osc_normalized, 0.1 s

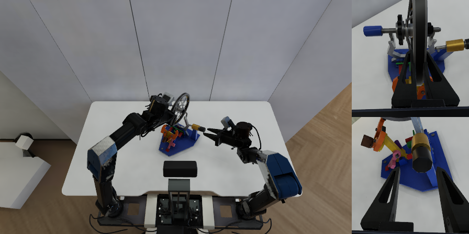R 317 -139 164, 50 81 -30, 74 -58 -35, 44. L 360 37 266, 67 -44 -59, -54 -84 2, 12. Camera -139 4 951, 57 2 -82, 2 -100 -1

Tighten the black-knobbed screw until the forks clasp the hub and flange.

[0.007, 0.001, -0.002, 0.009, 0.005, -0.005, 0.08, 0.000, -0.002, 0.001, -0.002, 0.004, -0.001, 1.00]
